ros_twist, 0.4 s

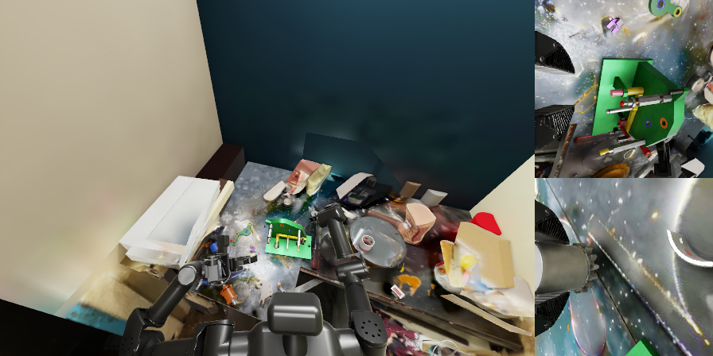R 691 -231 64, 45 31 -84, -52 85 4, 54. L 372 149 184, 47 -58 -67, -22 -81 55, 35. Camera -75 76 1192, 70 -1 -71, -2 -100 0

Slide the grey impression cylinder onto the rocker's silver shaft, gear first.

right_twist: {linear: {x: 0.016, y: 0.045, z: 0.206}, angular: {x: -0.39, y: -0.46, z: 0.29}}
right_gripper: {position: 0.014}
left_twist: {linear: {x: 0.000, y: 0.000, z: 0.000}, angular: {x: 0.00, y: 0.00, z: 0.00}}
left_gripper: {position: 0.036}
